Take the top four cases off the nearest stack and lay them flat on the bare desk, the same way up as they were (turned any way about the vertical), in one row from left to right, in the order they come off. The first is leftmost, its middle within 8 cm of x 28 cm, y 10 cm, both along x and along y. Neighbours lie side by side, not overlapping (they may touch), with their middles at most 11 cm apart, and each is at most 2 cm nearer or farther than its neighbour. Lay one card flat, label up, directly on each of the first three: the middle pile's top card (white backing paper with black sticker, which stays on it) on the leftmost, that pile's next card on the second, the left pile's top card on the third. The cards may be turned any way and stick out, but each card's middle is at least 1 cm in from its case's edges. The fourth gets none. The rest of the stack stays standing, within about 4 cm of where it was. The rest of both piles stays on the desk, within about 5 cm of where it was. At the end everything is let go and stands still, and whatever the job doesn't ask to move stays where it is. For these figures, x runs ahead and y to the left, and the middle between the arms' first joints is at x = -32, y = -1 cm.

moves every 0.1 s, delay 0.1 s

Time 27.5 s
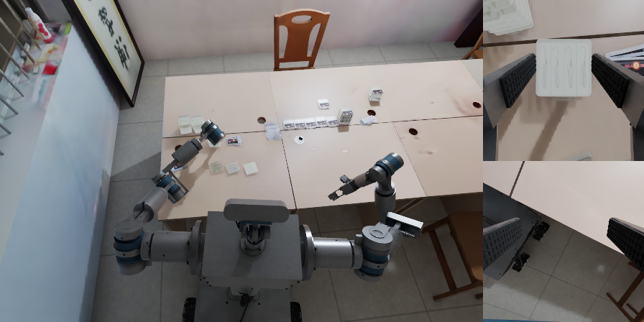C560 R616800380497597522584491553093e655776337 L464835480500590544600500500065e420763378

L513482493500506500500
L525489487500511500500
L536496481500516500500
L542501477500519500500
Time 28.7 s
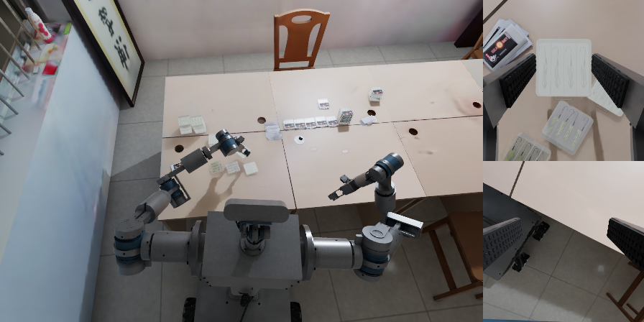C560 R616800380497597522584491553093e655776337 L511832453530590532572500431065e426765376

L556505470499523500500
L554504471499523499500
L548506474500520499500e531493496
L542509478500516500500e531493495
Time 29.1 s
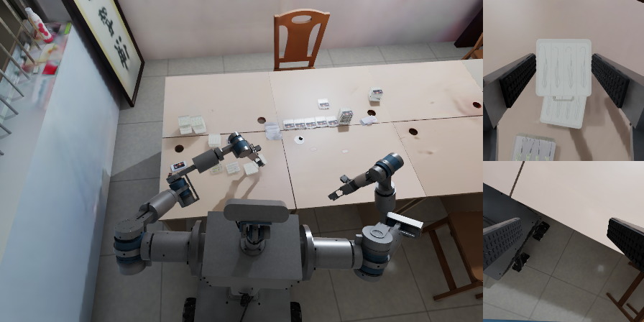C560 R616800380497597522584491553093e655776337 L531835442538590520547500412065e435762376

L529516484500511500500
L517521491500506499500
L508518495
L503514498
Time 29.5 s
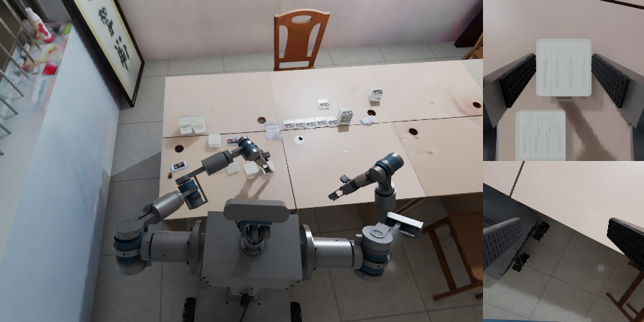C560 R616800380497597522584491553093e655776337 L543842434542590514531500405065e445761373

L502506499
hold
hold
hold
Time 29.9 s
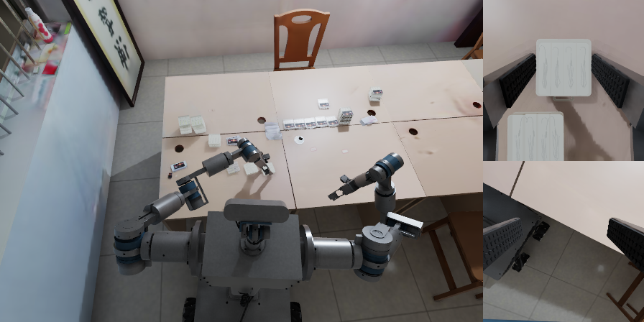C560 R616800380497597522584491553093e655776337 L544844434542590513531500405065e446762373

hold
L500500500500500500514
L500500500500500500514
L500500500500500500511
hold
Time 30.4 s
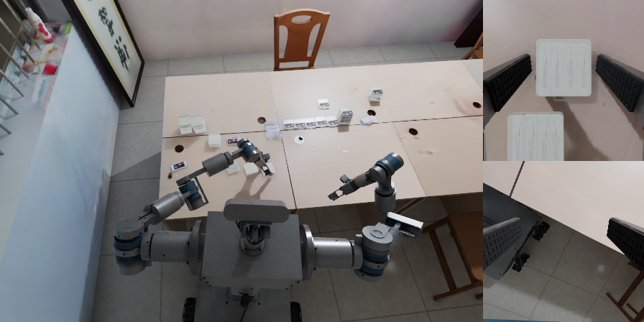C560 R616800380497597522584491553093e655776337 L544844434542590513531500405076e446762373

hold
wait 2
L498491502
L495482505500499500500
L485479514500492500500
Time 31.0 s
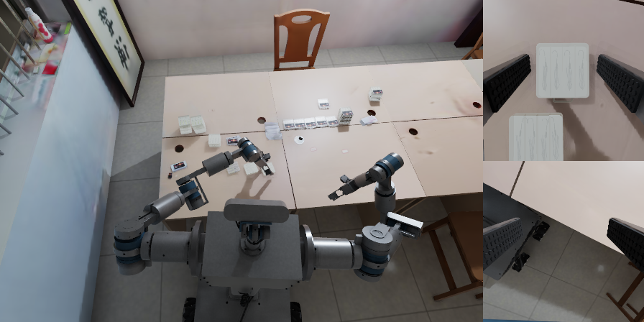C560 R616800380497597522584491553093e655776337 L544842434542590514530500405077e445761373

L476481522500486500500
L468491530500480499505
L463499535501475498505
L459502537501473499506
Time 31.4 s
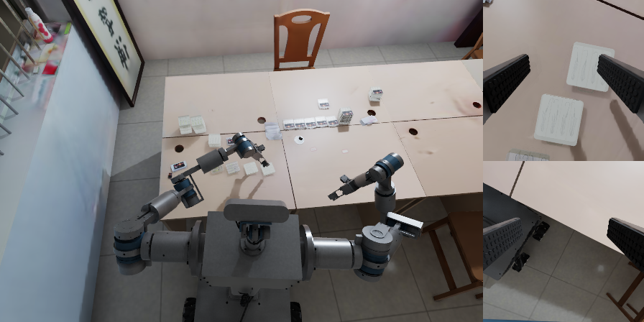C560 R616800380497597522584491553093e655776337 L537835443540589521548499412078e440761375

L457502538501472499500
L457502538501471499506
L457503538501471499500
L459502538502472499505
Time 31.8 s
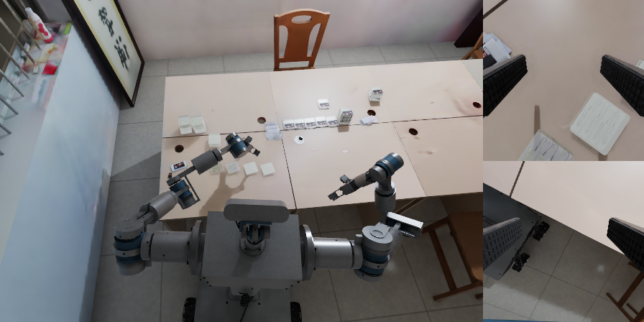C560 R616800380497597522584491553093e655776337 L519836460529588537581498441084e435765374

L460501537502473499500
L465501532502477500505
L470501528502480500500
L478508521501487500500e507483507
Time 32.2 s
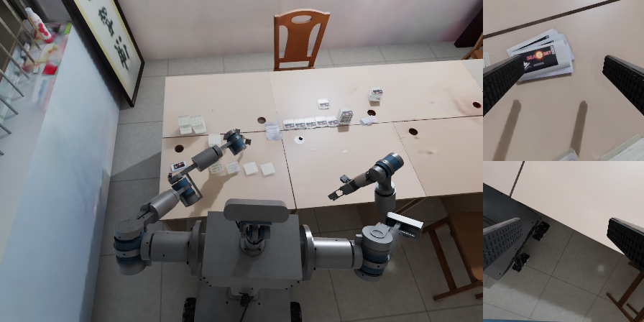C560 R616800380497597522584491553093e655776337 L500838477510587548598498482089e438761376

L484514515500492500500e506485506
L490513509500496500500
L497510505
L499505502
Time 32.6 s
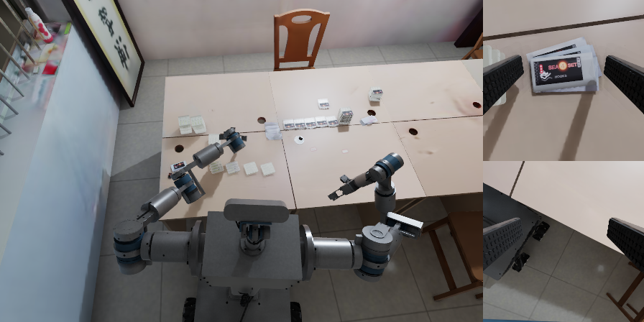C560 R616800380497597522584491553093e655776337 L494843482505587549600498493090e441756377

hold
hold
hold
hold
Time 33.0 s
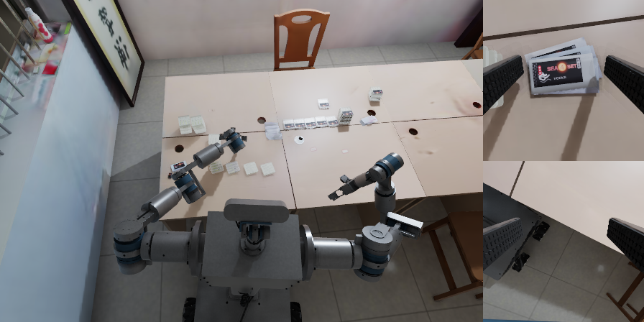C560 R616800380497597522584491553093e655776337 L494844483505587549600498493090e441756377

L500501500
L500502500
L499502500
L499502500
L500502500
L500501500
L500502500
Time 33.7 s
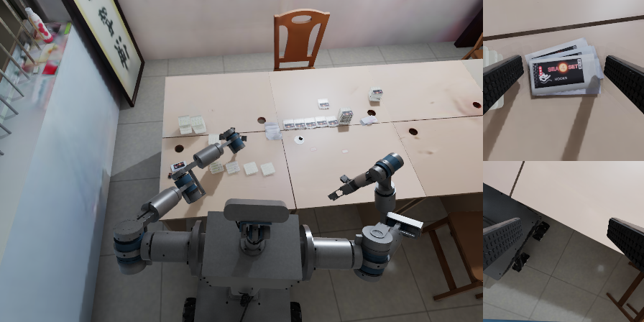C560 R616800380497597522584491553093e655776337 L494844483505587550600498493090e442756377

L500502501
L500502500
L500502500
L500502500
